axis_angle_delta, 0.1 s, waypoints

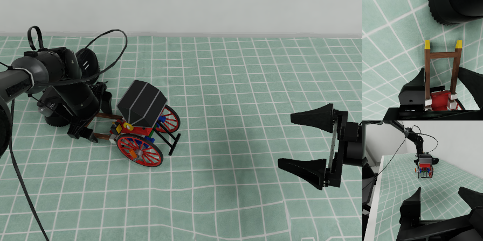R 298 -146 172, 40 85 -34, 91 -42 1, 99. L 449 245 27, 13 -14 -98, 93 -32 17, 73. Camera 12 52 577, 63 -1 -77, -1 -100 1

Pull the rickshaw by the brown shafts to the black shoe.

right position: 0.0 0.0 0.0; rotation: 0.04 -0.49 0.87 0.1; gripper: 9.9
left position: 0.0 -0.6 -0.5; rotation: -0.80 -0.55 -0.24 0.2; gripper: 7.0
